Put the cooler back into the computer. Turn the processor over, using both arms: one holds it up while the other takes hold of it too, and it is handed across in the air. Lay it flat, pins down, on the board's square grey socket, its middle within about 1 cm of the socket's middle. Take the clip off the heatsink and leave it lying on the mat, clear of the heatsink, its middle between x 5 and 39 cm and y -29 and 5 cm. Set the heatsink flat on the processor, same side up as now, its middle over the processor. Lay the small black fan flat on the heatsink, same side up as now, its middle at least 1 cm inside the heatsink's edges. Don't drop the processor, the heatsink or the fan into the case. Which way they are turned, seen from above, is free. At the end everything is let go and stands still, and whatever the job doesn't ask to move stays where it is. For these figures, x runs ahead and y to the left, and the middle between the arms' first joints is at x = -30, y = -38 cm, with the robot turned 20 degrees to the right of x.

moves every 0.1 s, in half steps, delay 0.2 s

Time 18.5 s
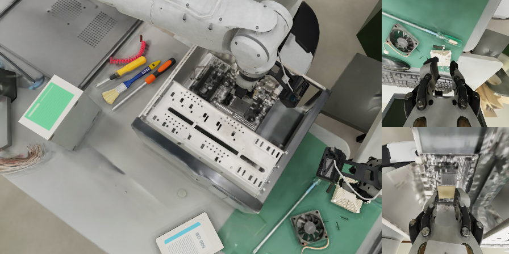C575 R535691321505600496443499418037e460623356 L597691267495600505541497591024e646590315

R501524502504500505500e515480484 L520520486497508497500
R503520503504500505500e514472483 L514516487497508499500
R498514496501500506500 L513512490497504497500
R499512498 L507510492497504499500
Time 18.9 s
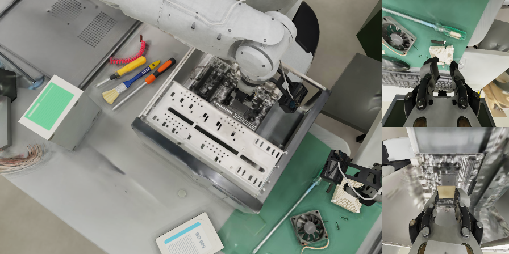C575 R535695321502600499443500418037e463620354 L601694264498600502546499589024e645590314

R503510501503500501500e509474487 L506508493
R503510501e510468484 L506508495499502498500
R495506494498498505500 L507510497497502499500
R497508497 L508510499497504499500
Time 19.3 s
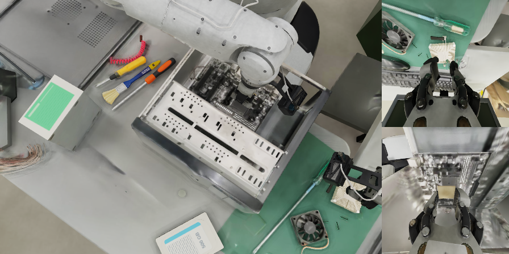C575 R535697321501600501442501418037e464617352 L603696262499600501548500588024e645591314

R503508501501500502500 L510508498
R503504501e510478489 L507504497
R503502503e508478490
R498498495
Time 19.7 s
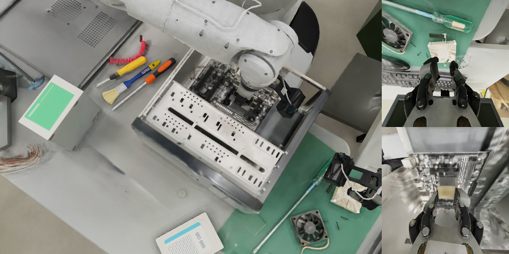C575 R535699322500600502442501419037e466614351 L604697261499600499549501587024e645591314

L499502503
L499502503
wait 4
R500512500 L498518501500504500500
R498522501 L497530499
R499524503 L498532501502504499500
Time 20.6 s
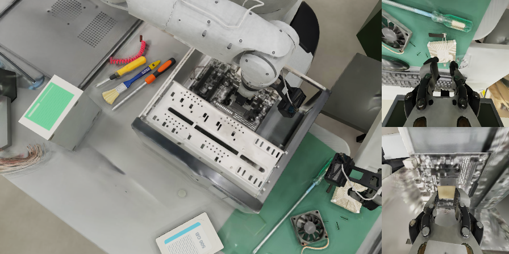C575 R535699321499600500442500418037e466613350 L604699261500600499551501586024e644592314

R502520504 L501524497
R502516504 L500520500
R502514504e507494497 L502516499500502500500
R501512502e506492495 L502514499
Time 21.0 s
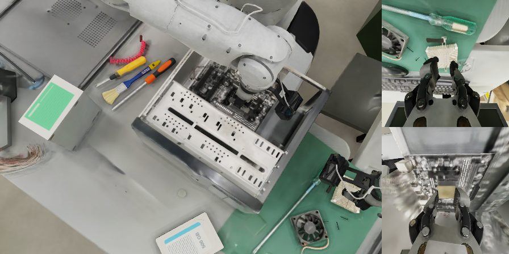C575 R535703321499600500442500418037e467614350 L604704261500600500552500585024e643596312

R497508499 L501512497
R500508500 L499512498500502500500
R503508501 L500512500
R502508504 L502510499
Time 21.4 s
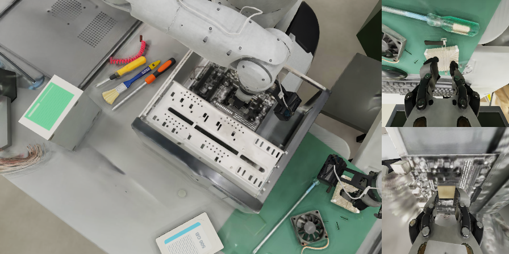C575 R534705321499600500442499418037e468613350 L604707261500600500554500584024e642597312

R502506504 L502504499e497492493
R502504504 Le498490495
hold
hold
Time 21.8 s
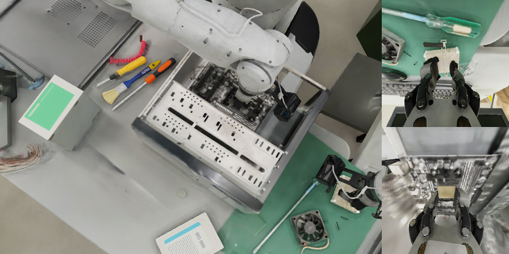C575 R534706321499600500442500418037e468614350 L604708261500600500554500584024e642597311

R503500501502500499514 L502500499500500500476
R501500502502500499513 L502500499500500500476
R501500502500500500509 L502500499500500500488
L499500498498500501493
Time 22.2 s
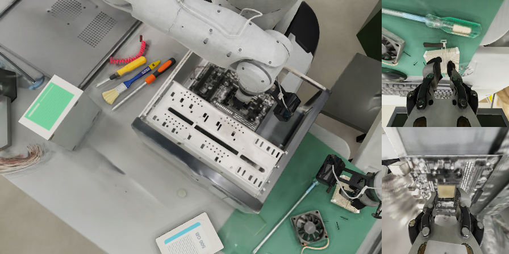C575 R535706321499600501442500418048e468614350 L604708261500600500554500584007e642597311

L499500498498500501493
L500500500500500500493
hold
hold
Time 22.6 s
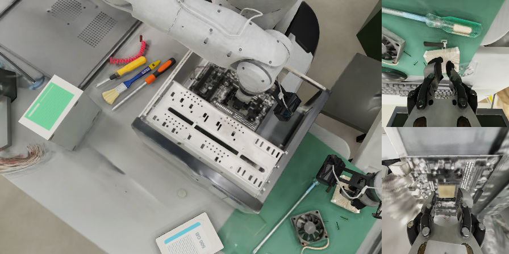C575 R535706321499600501442500418049e467613350 L604708261499600500554500584007e642597311

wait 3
R500478500 L500486500500490500493
R500454500 L500472500500480500493
R488436499496502495500 L500474491498476501493
R472434502492502493500 L499484487498474501493
R467438504492502493500 L501488488498476501493
R466440507496502495500 L503490481497478499493
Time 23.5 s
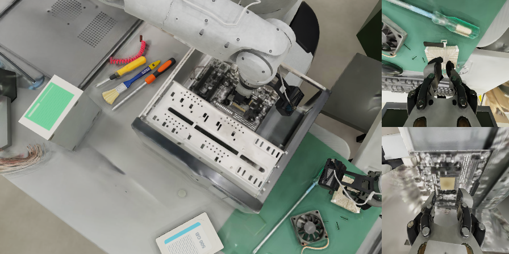C575 R532696322501600499442500419049e462609350 L604704261499600501538500592007e643595312

R462438508 L503490477497476499493
R459436506e457436506 L500488476498476501493
R474456501e475442503 L499492483499484503493
R466460498 L498494477498484501493
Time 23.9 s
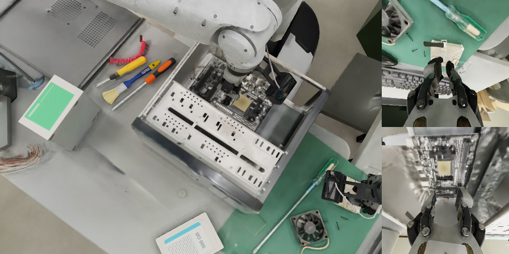C575 R525684325504600499441501419049e452602352 L605703259500600500522500598007e642596311

R457452506496500502500 L498496472498478501493
R451442504 L499494468496476502493
R468460501e472452515 L499496478498484501493
R462466499497502497500e466450522 L498498477500484500493
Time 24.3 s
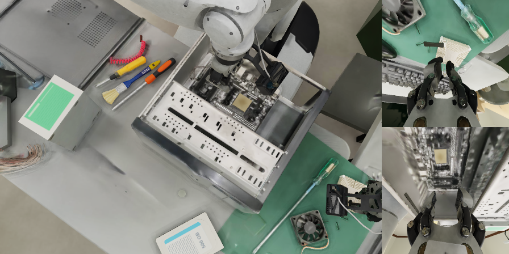C575 R517675326503600497441499419049e444592355 L605702254500600499507501600007e641597310

R445462501 L498500470501478502493
R436456500497502497500 L499500463498476501493
R462468498 L499500474498484501493
R456476496496502495500 L496504476498484501493
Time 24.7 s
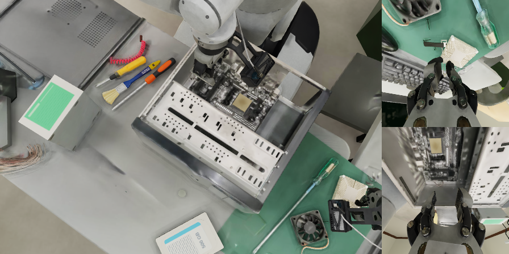C575 R508668327505600495441499420049e436585361 L606703249500600500492500600007e639600308

R442476498495500494500e451470553 L497508473498478501493
R430472492493504494500e447470563 L495508469498476501493
R451482494495504498500 L498504477500484500493
R451488494493504494500 L496508477501484502493
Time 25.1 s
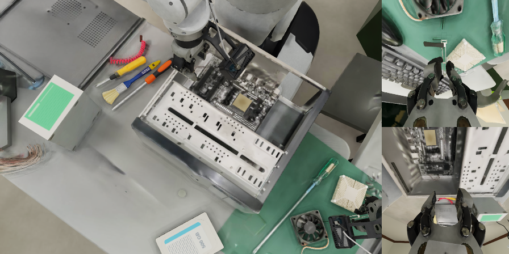C575 R497663327509599492440499420049e427581371 L606705245500600499478501598007e636603306

R439488492492502488500 L497514475498478501493e477510484
R430486490492506488500 L497516473498476501493e475512483
R451490494494506492500 L498512481500484500493
R460492494494504492500 L499514487500490500493
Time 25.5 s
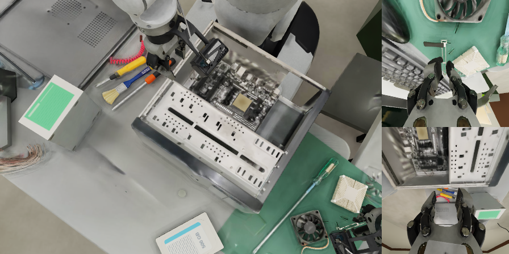C575 R486660325516598487438500421049e419581383 L606707240500600499464500593007e632605304

R462494493494502492500 L499516492500492500493
R462496493495504494500 L498516495500494500493
R469498494496504495500 L498514496500494500493
R475498494496502495500 L498512496
